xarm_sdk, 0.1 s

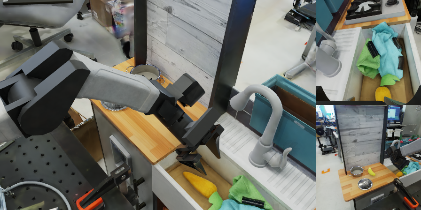R 591 -134 7, 26 -79 -55, -96 -15 -24, 54. Camera 238 -378 626, 43 56 -71, 79 -61 0
arm.set_servo_cartesian([591.1, -133.6, 6.6, -156.3, -52.8, -100.4])
arm.set_gripper_position(621)

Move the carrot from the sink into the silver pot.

arm.set_servo_cartesian([582.4, -144.6, -24.5, -159.2, -57.6, -98.2])
arm.set_gripper_position(632)
